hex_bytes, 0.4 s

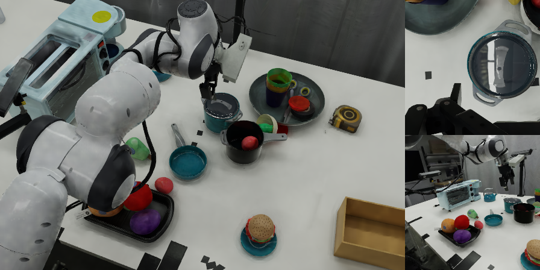R 39 960 892, 20 96 18, -36 24 -90, 87. Camera 1139, -1 80 60, 100 1 0

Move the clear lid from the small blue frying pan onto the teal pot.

800802806800800800005
